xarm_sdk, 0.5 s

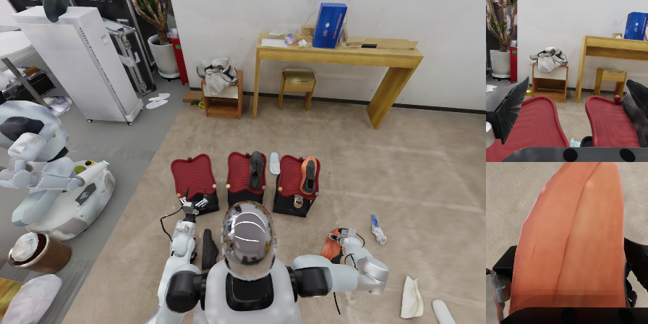R 351 -668 81, 48 -12 -87, -43 -90 -11, 79. L 500 235 597, 96 -18 19, -20 -98 7, 94. Camera -128 24 1557, 64 -4 -77, -7 -100 0
right.set_servo_cartesian([351.0, -667.8, 81.2, -172.8, -29.0, -28.9])
right.set_gripper_position(713)
left.set_servo_cartesian([499.8, 235.4, 596.7, 20.1, -78.0, 148.8])
left.set_gripper_position(850)

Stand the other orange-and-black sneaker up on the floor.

right.set_servo_cartesian([336.9, -599.7, 84.7, -208.2, -29.4, 11.5])
right.set_gripper_position(349)
